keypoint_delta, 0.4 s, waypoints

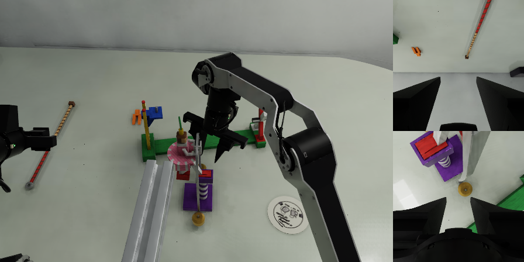R 32 626 478, -13 97 -20, -85 -1 53, 40. L -367 529 465, 0 63 78, -100 -1 1, 55. Camera 708, 0 75 67, 100 0 0

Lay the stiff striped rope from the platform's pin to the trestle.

R524477478517507523507505525 L480548522511505496489503496
